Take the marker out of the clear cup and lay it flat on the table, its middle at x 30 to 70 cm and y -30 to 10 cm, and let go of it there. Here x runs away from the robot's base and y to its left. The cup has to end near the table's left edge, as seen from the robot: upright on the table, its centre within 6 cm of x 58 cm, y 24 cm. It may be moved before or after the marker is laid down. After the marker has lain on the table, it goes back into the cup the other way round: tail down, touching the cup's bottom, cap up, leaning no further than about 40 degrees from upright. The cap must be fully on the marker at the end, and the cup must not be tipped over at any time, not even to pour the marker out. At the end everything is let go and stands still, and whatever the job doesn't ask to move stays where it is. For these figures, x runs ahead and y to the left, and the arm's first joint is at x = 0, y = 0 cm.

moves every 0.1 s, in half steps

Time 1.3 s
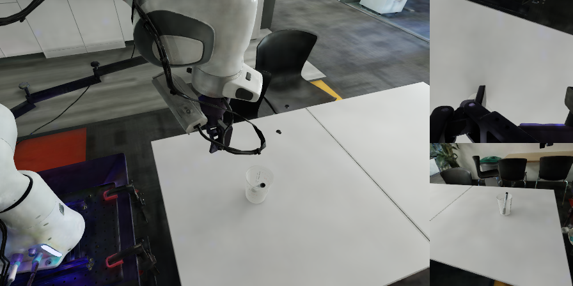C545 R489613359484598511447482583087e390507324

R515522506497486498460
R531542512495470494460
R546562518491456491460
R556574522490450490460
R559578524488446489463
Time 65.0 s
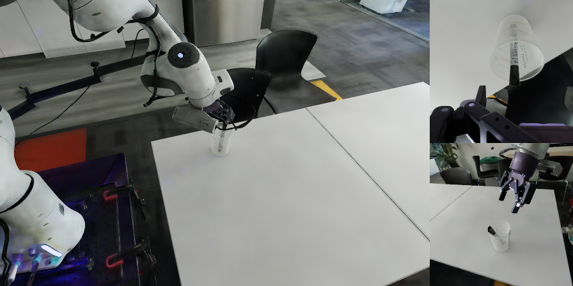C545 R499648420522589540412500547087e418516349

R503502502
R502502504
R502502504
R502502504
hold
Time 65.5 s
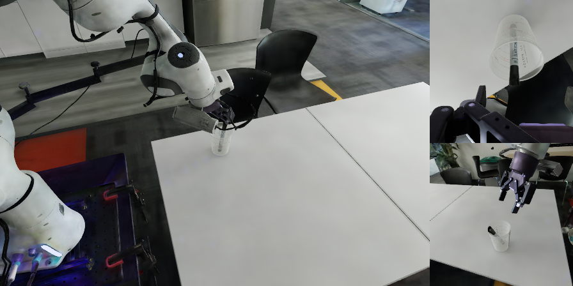C545 R499648420522589540412500547087e418516349

hold
R503502502
R503502502
R503502502
done
